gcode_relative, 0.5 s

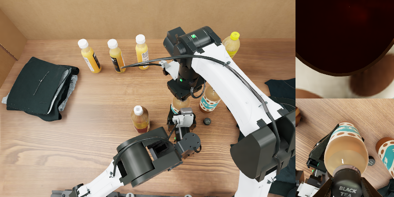R 339 -70 194, 0 0 -100, 59 -81 0, 29. L 352 -66 67, 100 9 -4, 9 -100 -2, 60. Camera 49 8 752, 44 7 -89, 4 -100 -6

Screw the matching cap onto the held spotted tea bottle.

T1 G91 G1 X1.0 Y1.0 Z0.0 A0.0 B0.0 C0.1 S17.1
T2 G91 G1 X0.0 Y0.0 Z0.0 A0.0 B0.0 C0.0 S56.9
